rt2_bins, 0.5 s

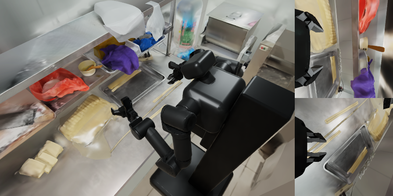R 358 -226 140, 49 31 -81, 68 -72 13, 36. L 459 216 187, 95 -16 -27, -17 -99 0, 107. Camera -191 644 1171, 42 -47 -78, -75 -67 0

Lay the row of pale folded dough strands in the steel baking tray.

0 132 126 107 104 157 187 171 128 128 128 128 128 128 0
